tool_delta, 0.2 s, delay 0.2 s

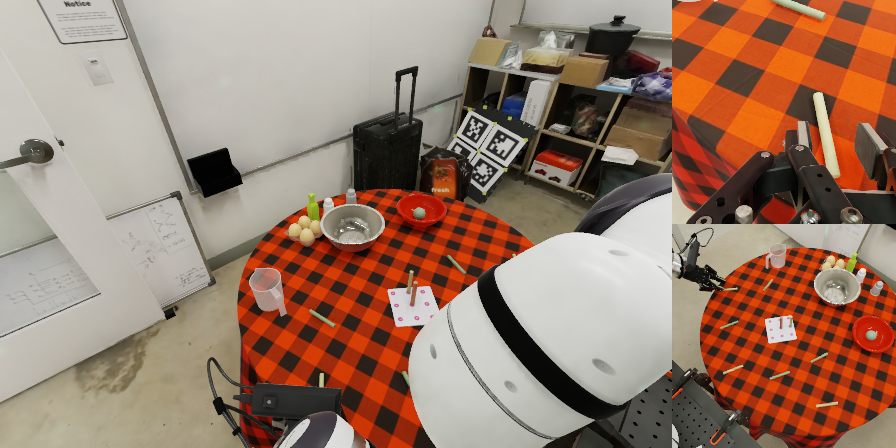R -64 672 286, 9 60 79, 99 0 -11, 40. Camera 709, -3 62 78, 100 4 0

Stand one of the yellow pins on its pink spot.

R496500502505500497501
